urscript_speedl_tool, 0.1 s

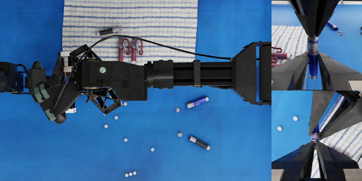R -82 744 17, -6 100 -4, -50 1 86, 1. L -86 785 18, 100 2 1, 1 0 -100, 12. Camera 860, 1 100 0, 100 -1 0

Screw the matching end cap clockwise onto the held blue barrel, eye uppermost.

speedl(in_tool([0.002, 0.001, 0.021, -0.05, 0.01, 0.65]), a=5) # right
rq_move(255) # right
speedl(in_tool([0.000, 0.000, 0.000, 0.00, 0.00, 0.00]), a=5) # left
rq_move(255) # left
